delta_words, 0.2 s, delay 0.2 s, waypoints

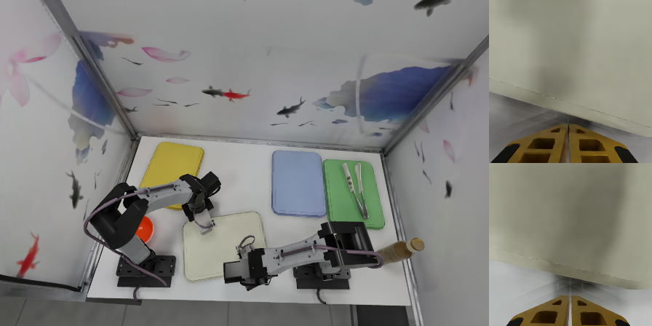R 49 959 105, 1 100 -1, 91 0 42, 0. L -162 965 330, -2 100 -1, -87 -2 -49, 0. Camera 979, 1 86 51, 100 -1 0

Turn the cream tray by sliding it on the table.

R left 10 away 5 tipaway 0 L right 10 down 6 near 8 cw 3
